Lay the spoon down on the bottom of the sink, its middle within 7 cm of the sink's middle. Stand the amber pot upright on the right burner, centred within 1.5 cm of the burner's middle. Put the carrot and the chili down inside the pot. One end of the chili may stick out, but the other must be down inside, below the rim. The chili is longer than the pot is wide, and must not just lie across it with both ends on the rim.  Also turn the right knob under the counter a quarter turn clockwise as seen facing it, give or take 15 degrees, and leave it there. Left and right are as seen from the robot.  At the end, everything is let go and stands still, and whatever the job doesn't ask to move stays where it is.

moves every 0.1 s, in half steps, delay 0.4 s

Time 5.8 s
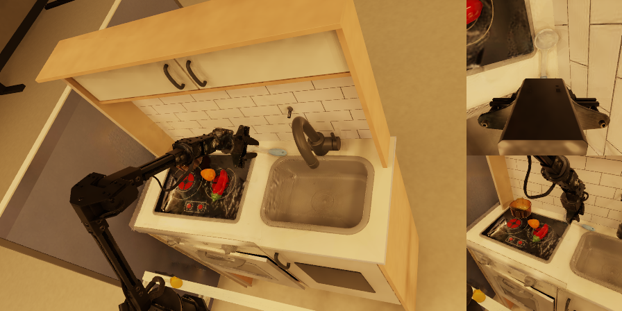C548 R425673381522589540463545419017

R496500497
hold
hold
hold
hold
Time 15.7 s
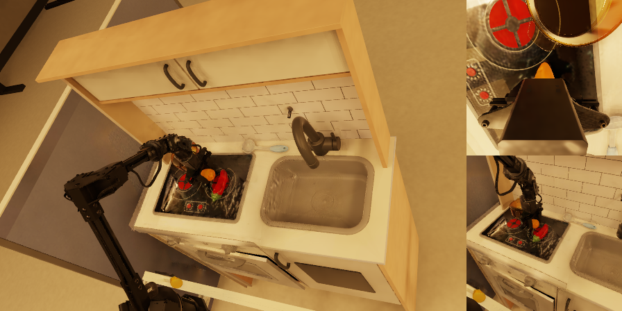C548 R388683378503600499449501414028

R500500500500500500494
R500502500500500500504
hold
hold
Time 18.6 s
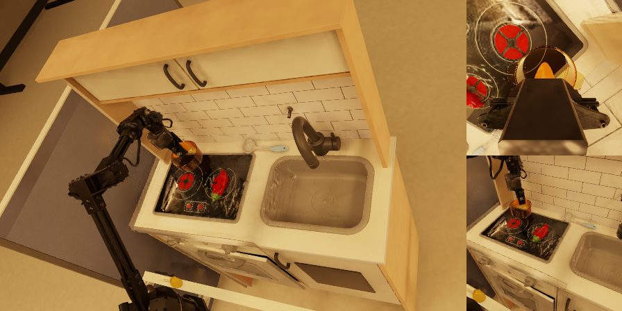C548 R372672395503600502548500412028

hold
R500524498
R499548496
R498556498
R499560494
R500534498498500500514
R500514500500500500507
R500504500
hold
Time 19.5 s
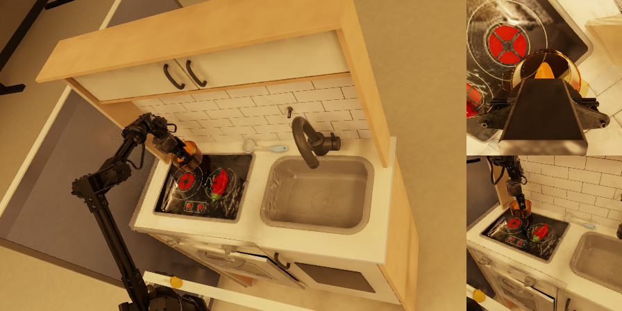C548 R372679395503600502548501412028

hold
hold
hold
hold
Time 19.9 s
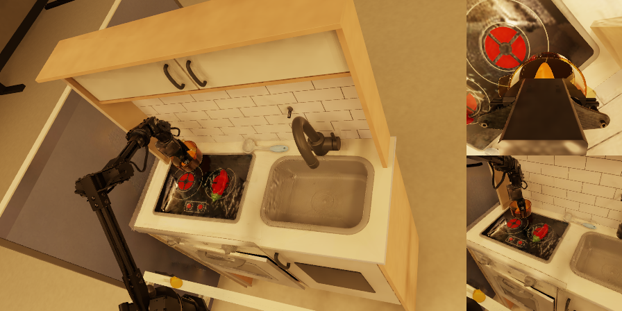C548 R372682395503600501548500412035

hold
hold
hold
hold
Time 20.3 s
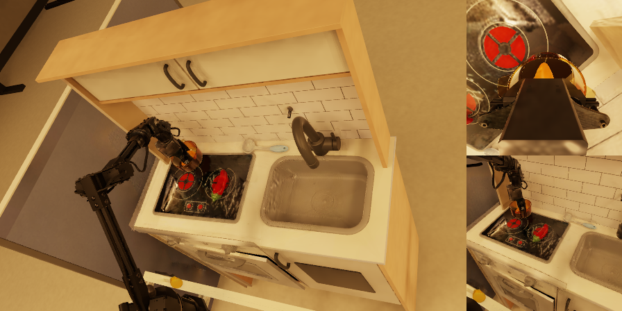C548 R372682395503600502548500412035

R502476502502504500500
R503452505504506499500
R516438489502534500500
R529434473498562500500
R540454460496584499500
R545476455498600500500
R549490452498606500500
R549492454500604500500
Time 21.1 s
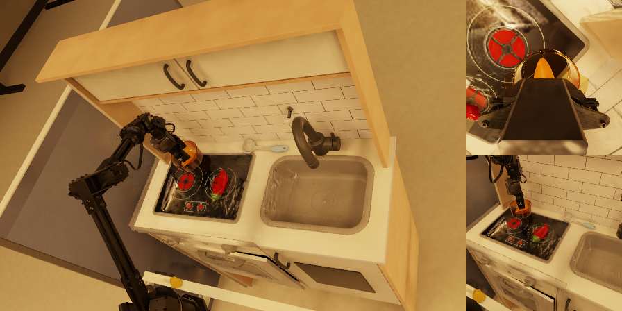C548 R372675394503600503535502406035

R547490453502604500504
R545492453500604500500
R545490453500604498500
R545492453500604498500
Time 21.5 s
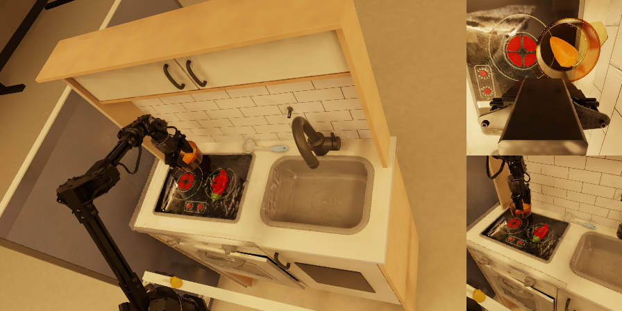C548 R380671384503600498457500410035

R545492453502604500500
R545492453502606500500
R542506457500594500500
R537518462500582498500
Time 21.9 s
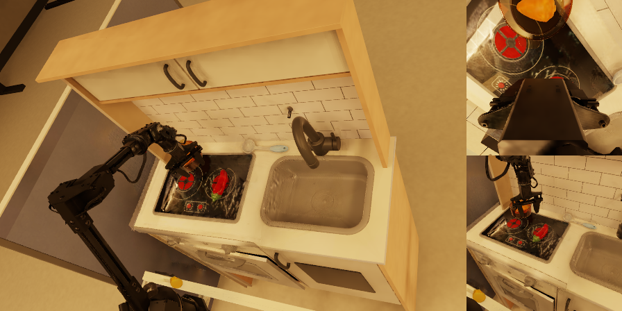C548 R387670377502600497410500456039

R525534474498552498500
R513540484500522500500
R507526493500508500500
R505514493
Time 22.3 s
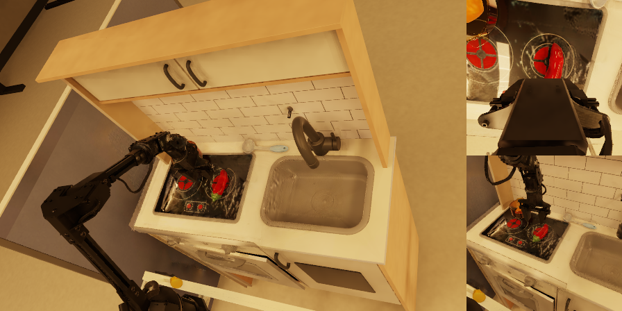C548 R396671367500600497405500532039

R506502499
R504502499
R504502499
R504502499
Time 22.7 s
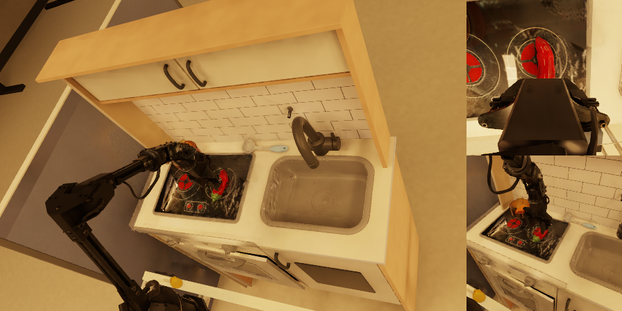C548 R397676365500600498408500539039

R504502499
hold
hold
hold
hold
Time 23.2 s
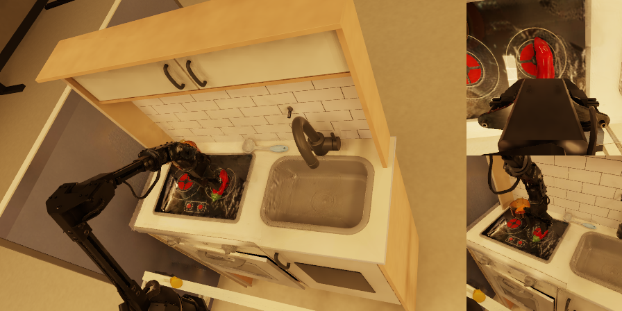C548 R397676365500600498409500540039

R500518502
R500534502
R498542498
R499542496
R499524496498500502494
R499508496498498502494
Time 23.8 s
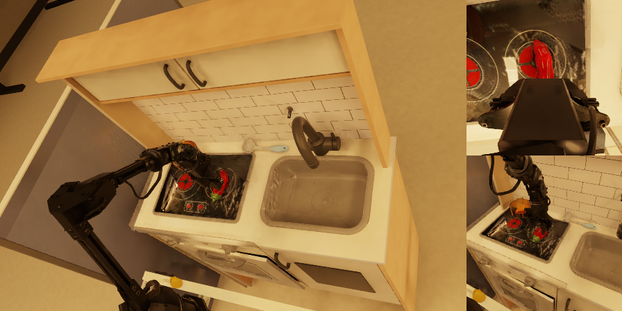C548 R398678366500600499409500541039

R500500500500498500488
R500500498498498500488
R500500500500498500488
R498500500500498500488
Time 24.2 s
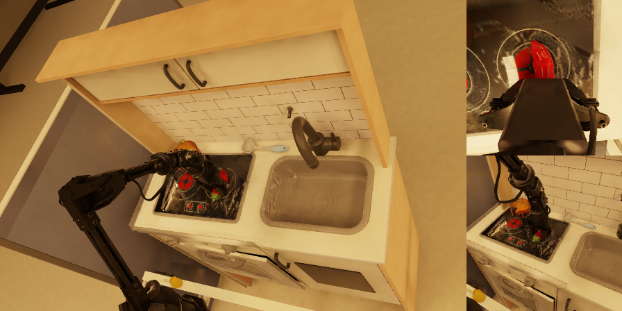C548 R398684365500600498409500541035

R500500500500500500488
R500500498498500500488
R500500500500500500494
R500500502500500500494
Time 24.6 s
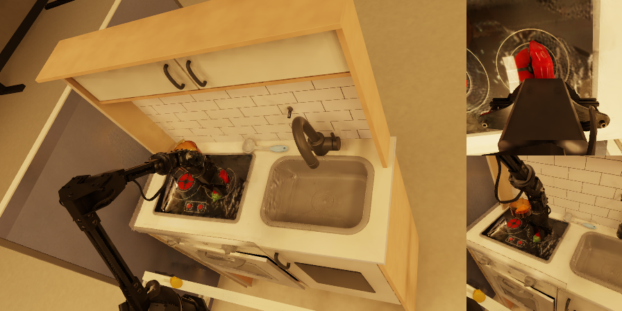C548 R398684365500600498409500541023

R498500500500500500494
R500500500500500500504
hold
hold
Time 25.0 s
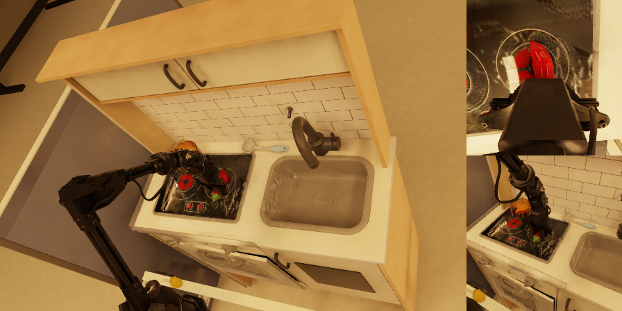C548 R398684365500600498409500541022

R498474512504492499500
R496448522509486497500
R484440532508452491500
R477440539509420485500
R467458547510400479500
R463470550508392475500
R462478552507390471500
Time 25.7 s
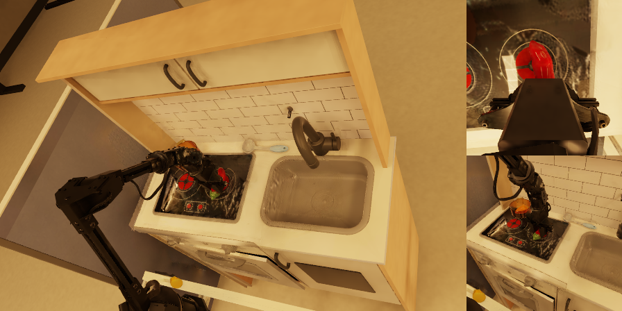C548 R398678367501600500404501529022

R461482550504392468500
R460482552500392465500
R458480552498394463500
R460478552495396460500
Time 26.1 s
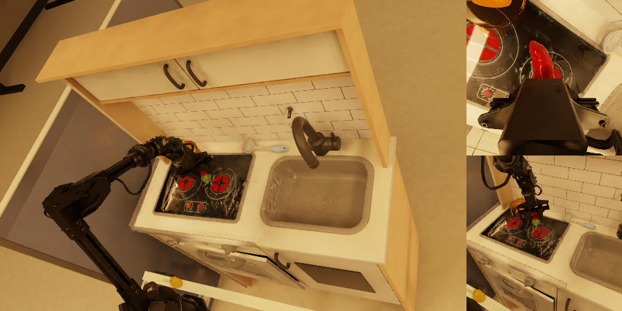C548 R392672375513599508408515465022

R461478548492396456500
R461478548488398453500
R461478550486400451500
R463484546484410451500
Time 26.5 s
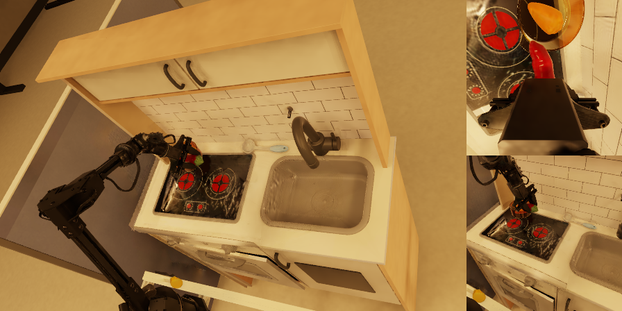C548 R384668385527593524474531408022

R466490543482418450500
R472506530486446465500
R478520519492470478500
R488514508496484489500
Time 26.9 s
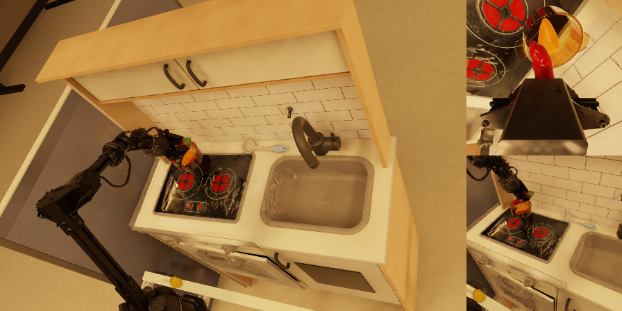C548 R379665393535586537543520412022

R495504503499494496500
R497496504
R495496503
R495496503
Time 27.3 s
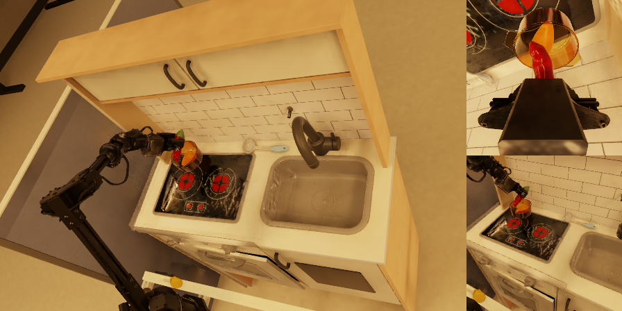C548 R375668398540581542573500431022

R497496504
R498496502
hold
hold
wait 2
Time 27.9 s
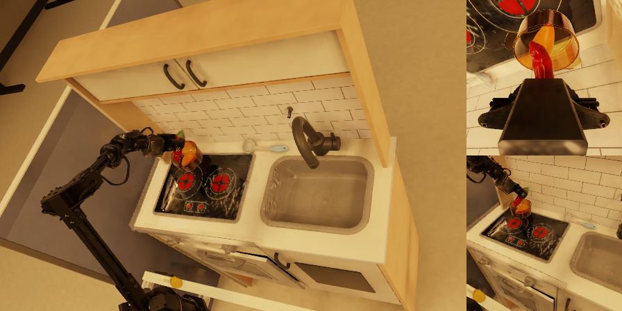C548 R375667398540581543573499432022

hold
R500524498
R498544498
R499556496
R499558492
R501538494498502502514
R501520494497502504510
R501516492498502502506
R503506496
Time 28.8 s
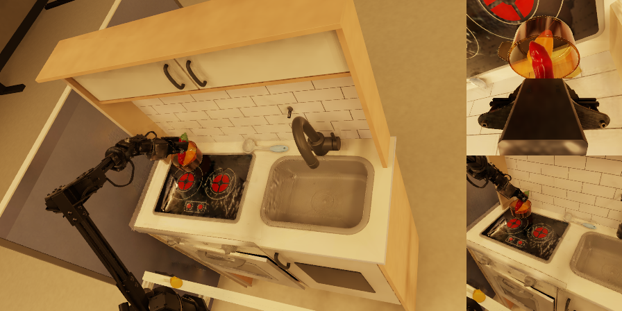C548 R375673399541580545574499433022

R501504496
R501504496
R503504496
hold
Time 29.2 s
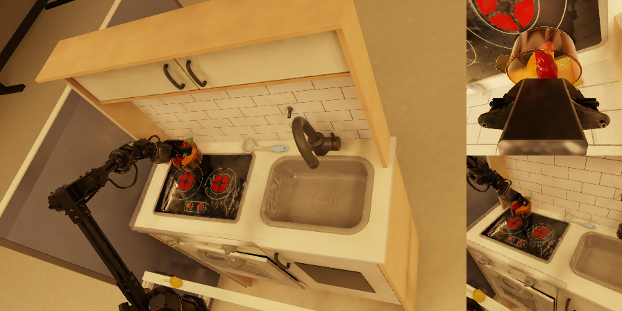C548 R374676398541580544575499433032

hold
hold
hold
R489484494503510509500
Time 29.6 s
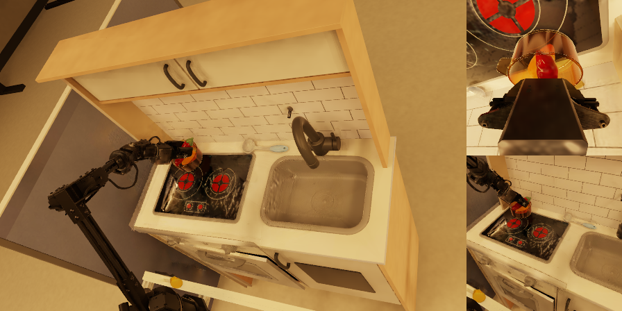C548 R374677398540580544574499433032

R480468488505520517500
R479462492510550536500
R478462498515576551500
R484478497511592553500
R487488492505598552500
R485494491502600547494
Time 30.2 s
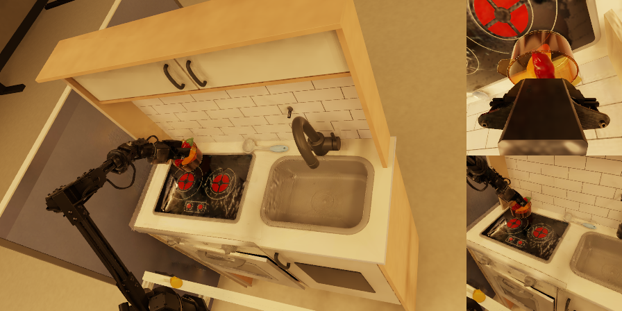C548 R372674396537584539561510421032

R489494492500602545494
R487494496495604540488
R485492495489604537491
R484496497489600530492
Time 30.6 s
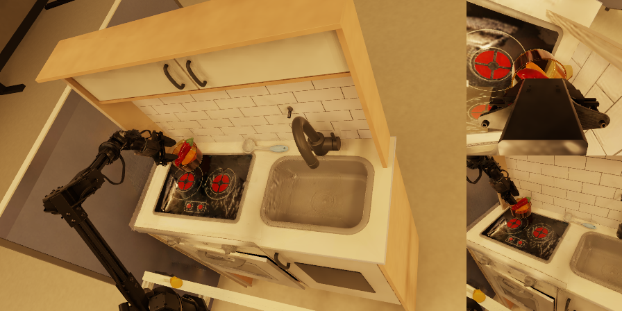C548 R367670395525594524488527404030

R487500496485596526500
R491514496487566516500
R498524500490536508500
R500518500493516505500
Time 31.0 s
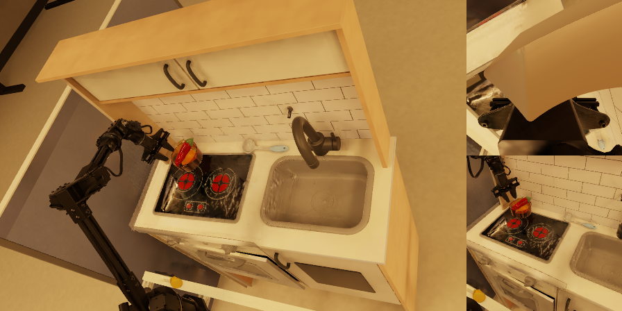C548 R364668394509599507420512441017

R500506500498506502500
hold
hold
hold
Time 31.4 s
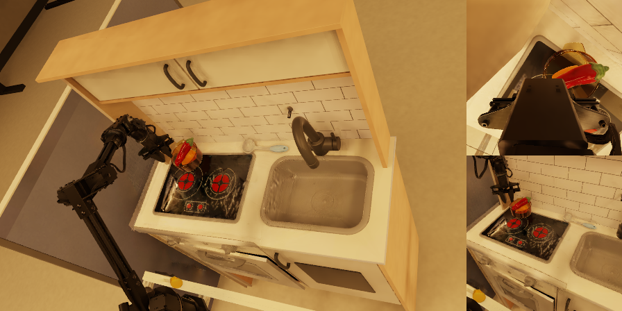C548 R363672394503600498405502470016

R500518498
R501538496
R501546496
R501546494
R501526496498502502484
R501510496498500502484
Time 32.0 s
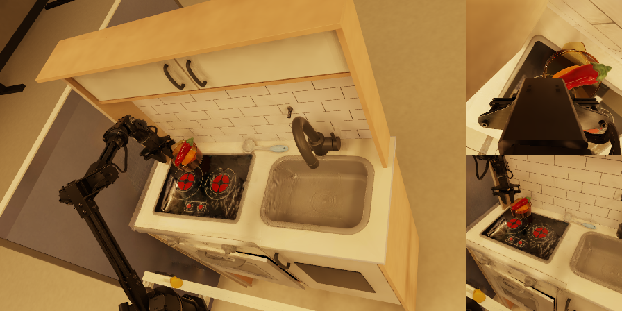C548 R362674395502600500405502470016

R502504498500500502495
hold
R500504498
R500504498
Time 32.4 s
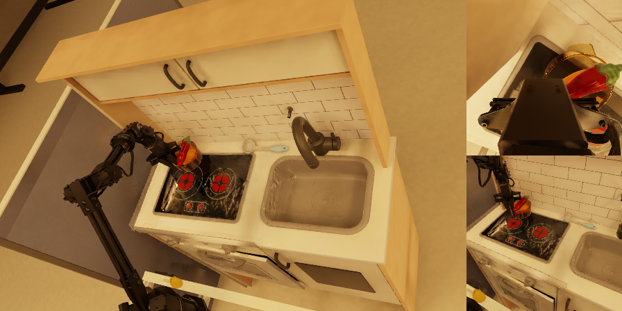C548 R363679394502600498404502471005

hold
hold
hold
hold
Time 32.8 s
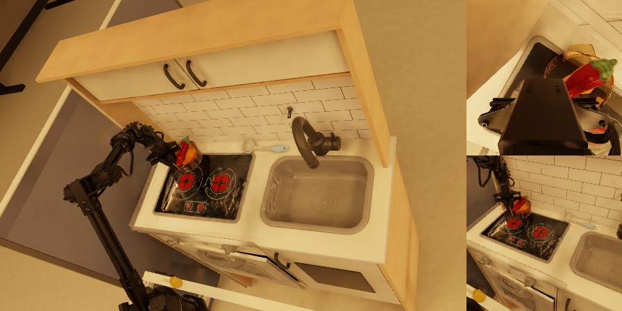C548 R363679394502600499404501471005

R502482500500504500496
R504460501502504500496
R525452482500516500496
R545450465498528500496
R565462453500540498496
R576472448502548498496
R579484445502550498496
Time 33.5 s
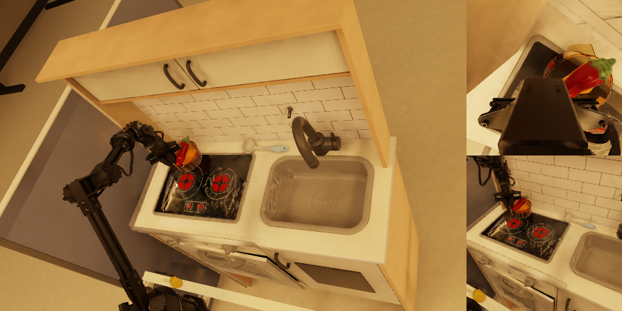C548 R363677393501600498404500474005

R581486445502548498496
R562508458502536498496
R544528471504526499496
R521534485502512498496
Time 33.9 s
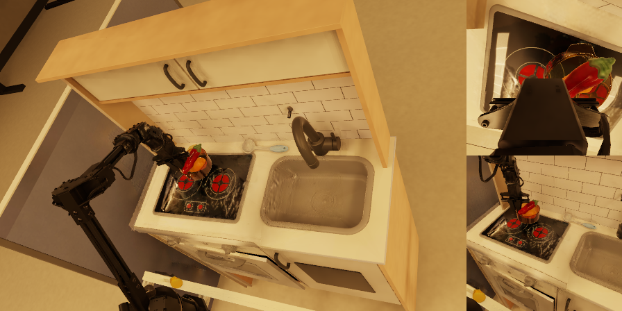C548 R376673383500600495400500502004

R505532493
R500518502500498498514
R500506502500498498514
R498504500498498498511
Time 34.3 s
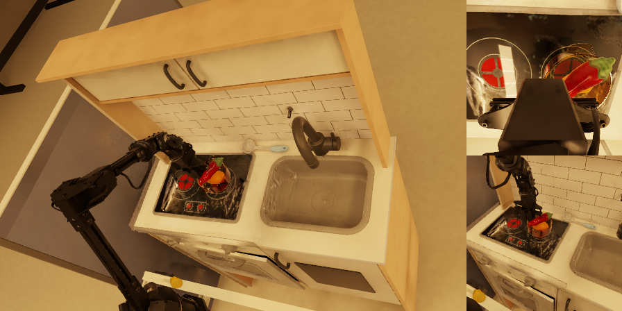C548 R388677375499600497403500526004

R499496504
R499496504
R500496502
hold
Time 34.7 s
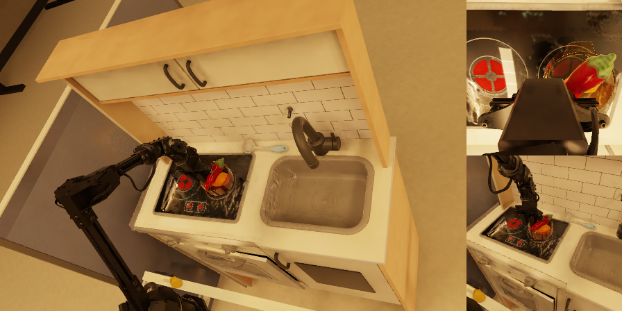C548 R388680374499600497404500527017

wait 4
R498474510504500501500
R497450520506500499500
R515426521509500497500
R531410522511500498500
R563442535517502495500
R593476551524504490500
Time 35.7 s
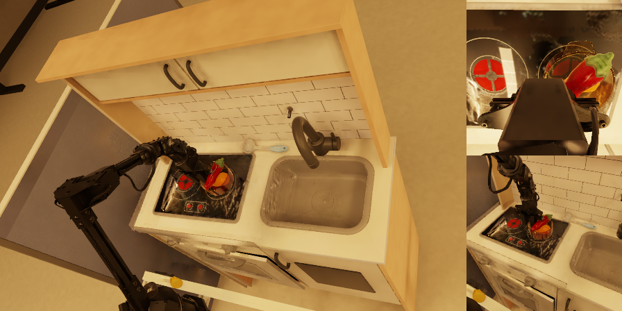C548 R388678374499600498404500528017

R610508554528508489500
R608526556530506489500
R586546542522504492500
R566562530515504495500
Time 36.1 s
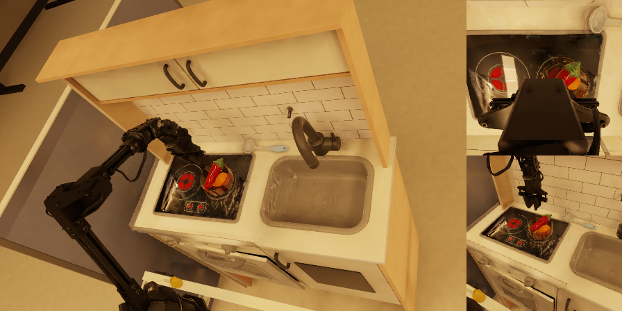C548 R394665381501600507404499529017

R534562514507502497500
R514552500
R504528499
R500510498
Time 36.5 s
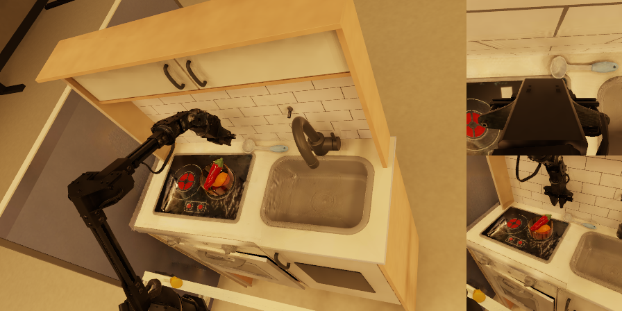C548 R412670391509596526405500533017

R502502498
R502502500
hold
hold
